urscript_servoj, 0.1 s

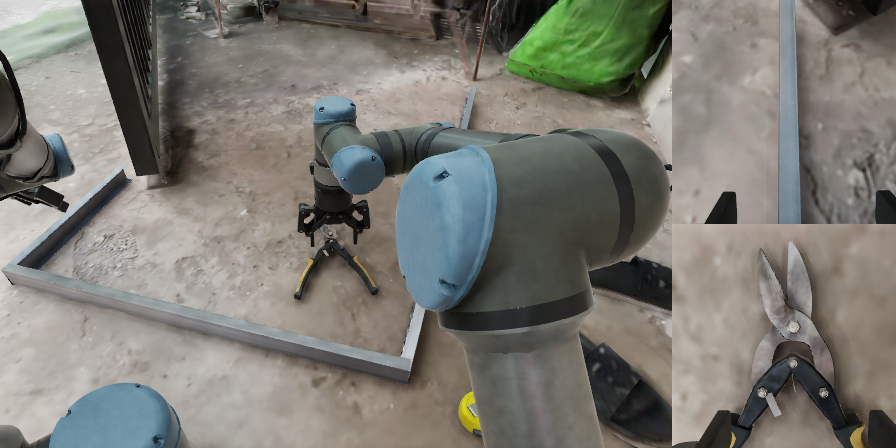R joints 125 -46 70 -113 -89 12, 533 236 42, -1 0 -100, 39 -92 0, 87. L joints 141 -65 106 -152 -110 43, 391 838 109, 50 3 -86, 5 -100 0, 87. Camera -127 10 706, 71 24 -66, 31 -95 -1
servoj([2.1804, -0.7946, 1.2299, -1.9785, -1.5486, 0.2061]) # right
rq_move(1) # right
servoj([2.4552, -1.1336, 1.8441, -2.6445, -1.9222, 0.7574]) # left
rq_move(2) # left

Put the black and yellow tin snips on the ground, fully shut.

servoj([2.1826, -0.7801, 1.2296, -1.9957, -1.5484, 0.2083]) # right
rq_move(0) # right
rq_move(0) # left
